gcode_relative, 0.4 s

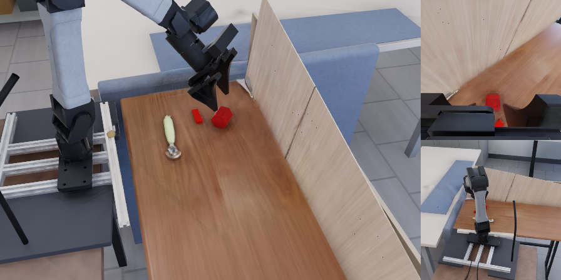R 341 101 69, 60 -40 -69, -58 -81 -4, 65. Camera 170 -684 705, 13 71 -70, 98 -19 0

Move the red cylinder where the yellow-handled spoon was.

G91 G1 X6.4 Y-4.6 Z-15.8 A-0.1 B-0.2 C0.0 S65.8
